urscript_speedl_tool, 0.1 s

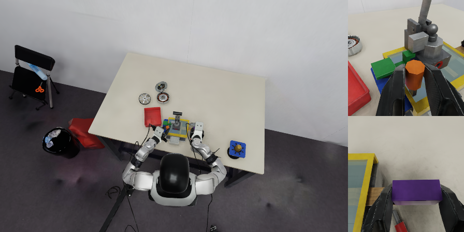R 167 1097 508, 15 50 85, 99 0 -17, 50. L -20 1061 498, 60 19 78, 79 0 -61, 19. Camera 1193, 2 88 48, 100 -2 0

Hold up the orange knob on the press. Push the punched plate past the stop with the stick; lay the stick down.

speedl(in_tool([0.006, 0.152, -0.001, 0.02, -0.01, 0.01]), a=5) # right
rq_move(230) # right
speedl(in_tool([0.011, -0.002, 0.001, 0.02, 0.00, 0.02]), a=5) # left
rq_move(148) # left
